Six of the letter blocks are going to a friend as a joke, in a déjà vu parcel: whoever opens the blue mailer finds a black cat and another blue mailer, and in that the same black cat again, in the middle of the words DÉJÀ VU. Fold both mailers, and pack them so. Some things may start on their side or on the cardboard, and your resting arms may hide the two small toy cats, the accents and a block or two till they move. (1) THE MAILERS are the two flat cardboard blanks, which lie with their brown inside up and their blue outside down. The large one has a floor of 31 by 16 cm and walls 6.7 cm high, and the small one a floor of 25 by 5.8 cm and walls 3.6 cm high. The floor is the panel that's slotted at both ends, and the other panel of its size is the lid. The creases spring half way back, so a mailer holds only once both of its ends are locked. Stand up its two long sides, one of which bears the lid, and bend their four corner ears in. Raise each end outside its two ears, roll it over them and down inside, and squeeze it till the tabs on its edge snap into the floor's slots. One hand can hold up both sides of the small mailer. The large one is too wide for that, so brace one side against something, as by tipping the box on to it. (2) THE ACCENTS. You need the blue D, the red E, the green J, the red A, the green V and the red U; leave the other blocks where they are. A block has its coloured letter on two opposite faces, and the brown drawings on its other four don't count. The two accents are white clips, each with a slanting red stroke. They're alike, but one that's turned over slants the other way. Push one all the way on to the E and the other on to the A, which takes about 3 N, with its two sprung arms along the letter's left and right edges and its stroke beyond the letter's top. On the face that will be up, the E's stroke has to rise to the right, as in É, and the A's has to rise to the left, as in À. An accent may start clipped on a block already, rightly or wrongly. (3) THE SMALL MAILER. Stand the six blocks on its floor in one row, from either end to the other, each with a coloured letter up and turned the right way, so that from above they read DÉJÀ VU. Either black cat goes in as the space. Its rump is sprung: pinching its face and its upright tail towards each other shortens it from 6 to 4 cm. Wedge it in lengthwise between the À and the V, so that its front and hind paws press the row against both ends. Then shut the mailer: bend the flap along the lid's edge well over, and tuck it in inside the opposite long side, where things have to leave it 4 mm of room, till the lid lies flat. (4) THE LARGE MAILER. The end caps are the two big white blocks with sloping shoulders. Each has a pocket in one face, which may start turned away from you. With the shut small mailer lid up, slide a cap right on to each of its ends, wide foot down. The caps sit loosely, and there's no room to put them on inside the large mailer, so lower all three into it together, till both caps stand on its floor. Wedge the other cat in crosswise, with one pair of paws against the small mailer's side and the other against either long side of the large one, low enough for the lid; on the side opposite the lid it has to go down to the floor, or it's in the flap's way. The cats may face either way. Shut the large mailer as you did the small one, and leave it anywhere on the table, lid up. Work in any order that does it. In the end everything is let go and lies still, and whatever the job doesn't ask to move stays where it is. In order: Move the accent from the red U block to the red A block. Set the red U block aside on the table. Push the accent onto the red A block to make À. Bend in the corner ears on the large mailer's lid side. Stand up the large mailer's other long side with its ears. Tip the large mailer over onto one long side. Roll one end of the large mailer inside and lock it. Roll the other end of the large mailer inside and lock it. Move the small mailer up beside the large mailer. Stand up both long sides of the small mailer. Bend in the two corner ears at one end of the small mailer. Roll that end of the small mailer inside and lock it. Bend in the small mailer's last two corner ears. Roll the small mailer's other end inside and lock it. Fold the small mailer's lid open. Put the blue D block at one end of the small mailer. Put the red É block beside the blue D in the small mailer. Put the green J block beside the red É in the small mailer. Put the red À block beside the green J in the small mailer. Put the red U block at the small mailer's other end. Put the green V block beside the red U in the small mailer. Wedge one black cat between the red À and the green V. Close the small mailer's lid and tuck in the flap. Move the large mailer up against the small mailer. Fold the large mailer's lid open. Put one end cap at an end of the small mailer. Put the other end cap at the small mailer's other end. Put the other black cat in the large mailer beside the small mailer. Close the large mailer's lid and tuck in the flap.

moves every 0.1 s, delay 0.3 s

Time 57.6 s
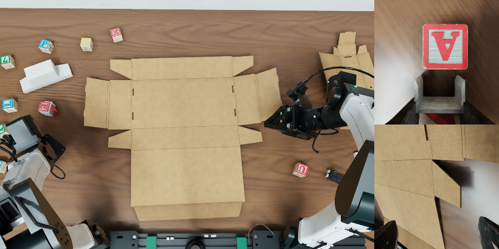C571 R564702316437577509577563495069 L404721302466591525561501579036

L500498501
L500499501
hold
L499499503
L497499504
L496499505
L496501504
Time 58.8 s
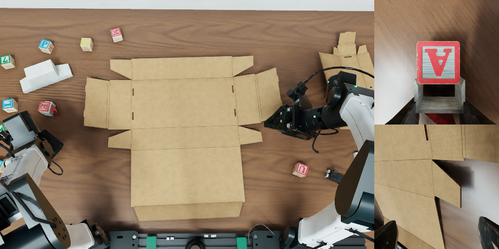C571 R564702316437577509577563495069 L402720305466590527561500579036

hold
hold
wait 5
L500501500500499500514
L500501500500499500509
L500500500500499500517
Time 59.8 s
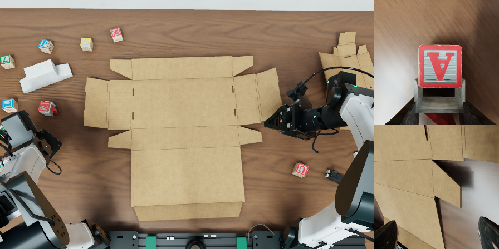C571 R564702316437577509577563495069 L401721305466590526561500579036

L500500500501499500510
L500499500501499500506
hold
hold
hold
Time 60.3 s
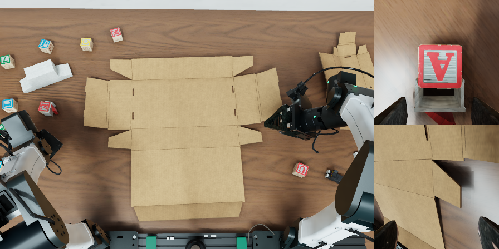C571 R564702316437577509577563495069 L401721306466590526561500579055

L499485502502500501500
L497469506504500503500
L496457507504501503534
L495451509505502504534
L499469504499511502515
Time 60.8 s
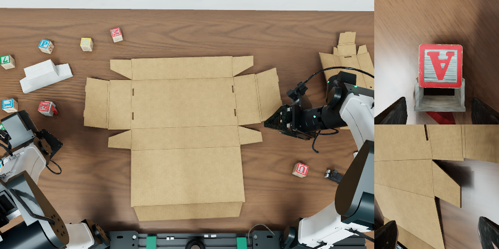C571 R564702316437577509577563495069 L402720305467591526561500579056

L503486500494520500500
L504496501490532499500
L504497505489542500500
L501497509487551501500
L501499509485558501500
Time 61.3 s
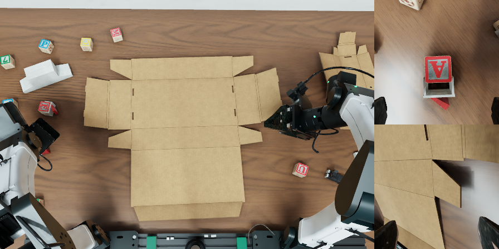C571 R564702316437577509577563495069 L401708306469591527570502571089

L499499508484562501500
L498499507483564502500
L499499507483566502500
L500500506483566502500
L501500504485560501500
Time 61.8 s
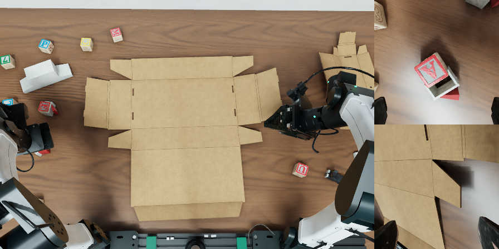C571 R564702316437577509577563495069 L399707307485596523597510522089

L502501502486554500500
L502503499488540499500
L502506497490528498500
L503510497493516498500
L504511499496508499500
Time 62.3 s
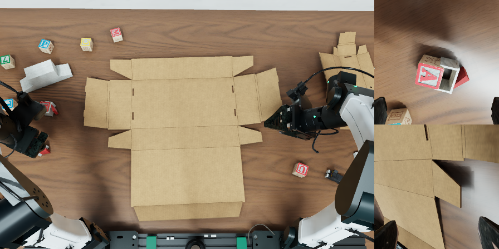C571 R564702316437577509577563495069 L397706307498600507586505450089

L504509499497504499500
L505506498498503499500
L505506498498503499500
L505506498498503499500
L505506498498503499500
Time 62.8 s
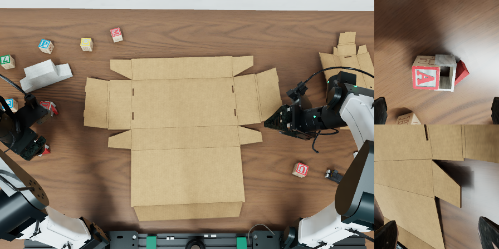C571 R564702316437577509577563495069 L397708307500600503581502441089

L505506498498503499500
L505506498498503499500
L504505497498502499500
L503505497
L502503497
L501502499
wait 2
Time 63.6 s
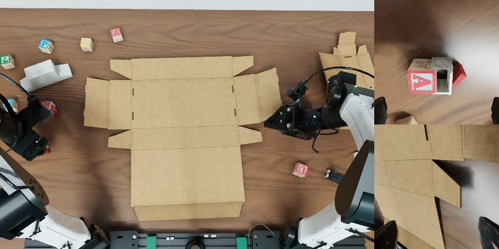C571 R564702316437577509577563495069 L398709306501600501579500439089

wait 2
L501504499499502500500
L503509497499504499500
L503515496499503499500
L503519496
L501519498
L501518499
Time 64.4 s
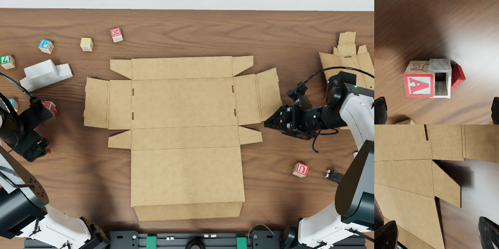C571 R564702316437577509577563495069 L399712306501600501578500437089

L500514501
L499511501
L499507502
L499505502500500500500
L499503501
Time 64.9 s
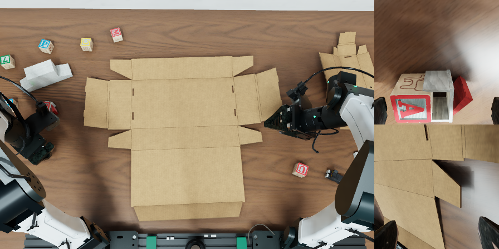C571 R564702316437577509577563495069 L399719306501600500577499437089

hold
hold
hold
L500500500500499500484
L501501500500499500484
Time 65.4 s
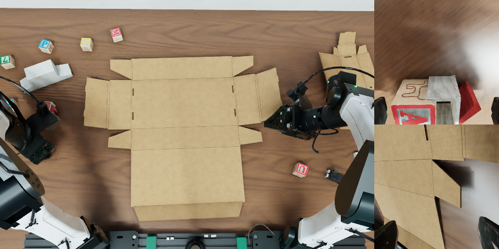C571 R564702316437577509577563495069 L398720306501600500577500437089

L501501500500499500481
L500500499500499500488
L500500500500499500494
hold
hold
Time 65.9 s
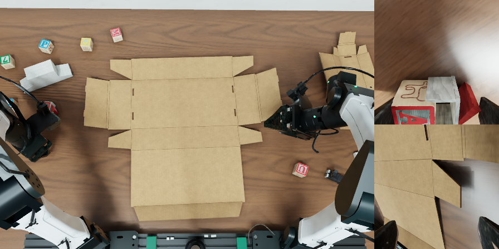C571 R564702316437577509577563495069 L398720306501600500577500437063

hold
L500500500500500500480
L500500500500500500480
L500500500500500500490
L500499500500500500495
L500500500500500500495
